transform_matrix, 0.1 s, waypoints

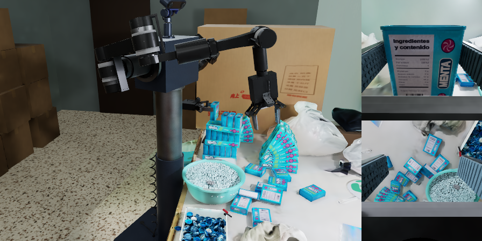R 600 -144 463, 14 16 -98, -71 -67 -21, 82. L 152 340 331, 99 15 1, 15 -99 0, 79. Base. Camera 891 -1251 884, -49 80 -34, 85 52 0
right matrix: 0.691 -0.711 0.135 0.600 -0.723 -0.672 0.162 -0.144 -0.024 -0.210 -0.977 0.463; gripper: 0.082
left matrix: -0.008 0.151 0.988 0.152 0.004 -0.988 0.151 0.340 1.000 0.005 0.007 0.331; gripper: 0.079
base: 0.000 0.000 0.000

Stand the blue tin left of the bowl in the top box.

right matrix: 0.689 -0.712 0.137 0.600 -0.725 -0.669 0.164 -0.144 -0.025 -0.212 -0.977 0.464; gripper: 0.084
left matrix: 0.011 0.163 0.986 0.152 -0.006 -0.987 0.164 0.344 1.000 -0.008 -0.010 0.329; gripper: 0.038
